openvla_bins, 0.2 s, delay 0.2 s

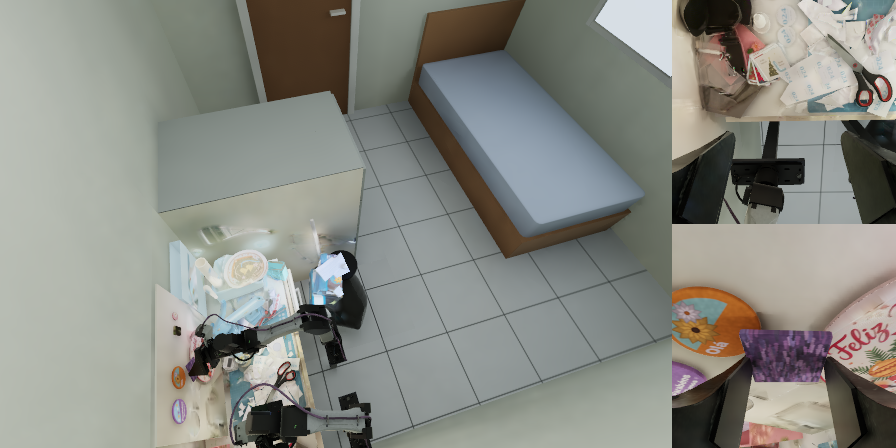R -521 530 1206, -95 30 7, 2 -18 98, 58. L -204 673 1071, -46 58 67, -26 -81 52, 87. Camera 1583, 0 -52 -85

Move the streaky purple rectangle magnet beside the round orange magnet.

124 118 127 155 119 127 51 128 128 128 128 128 128 255
